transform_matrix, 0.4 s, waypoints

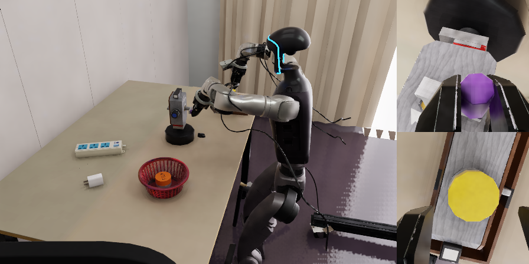R 297 -310 140, 23 12 -97, 45 -89 0, 53. L 361 29 141, 51 -17 -84, -17 94 -29, 17. Camera -97 1120 756, 32 -80 -51, -93 -37 0
right matrix: 0.864 0.448 0.229 0.297 0.433 -0.894 0.118 -0.310 0.257 -0.003 -0.966 0.140; gripper: 0.053
left matrix: -0.843 -0.173 0.510 0.361 -0.296 0.940 -0.170 0.029 -0.450 -0.295 -0.843 0.141; gripper: 0.017

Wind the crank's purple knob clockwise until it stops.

right matrix: 0.865 0.447 0.229 0.297 0.431 -0.895 0.117 -0.310 0.257 -0.003 -0.966 0.140; gripper: 0.054
left matrix: -0.836 -0.177 0.520 0.353 -0.302 0.939 -0.167 0.032 -0.459 -0.296 -0.838 0.158; gripper: 0.044
